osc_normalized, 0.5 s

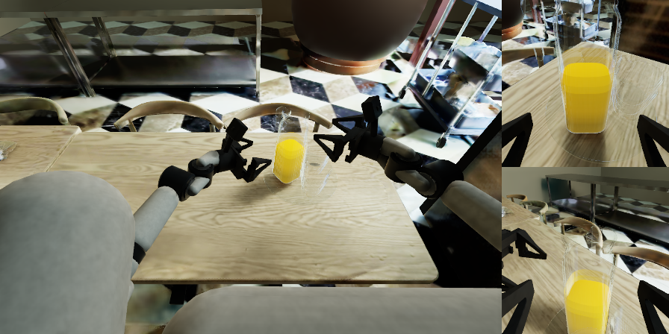R 567 -129 254, 66 74 -10, 75 -66 -1, 88. L 572 44 170, 52 -81 -25, -84 -54 0, 89. Base. Camera 64 60 638, 70 1 -72, 1 -100 0

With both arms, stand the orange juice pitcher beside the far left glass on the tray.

[-0.001, -0.010, 0.010, 0.002, -0.012, -0.006, -1.00, -0.011, 0.005, -0.010, -0.002, 0.006, -0.001, -1.00, 0.000, 0.000, 0.000]
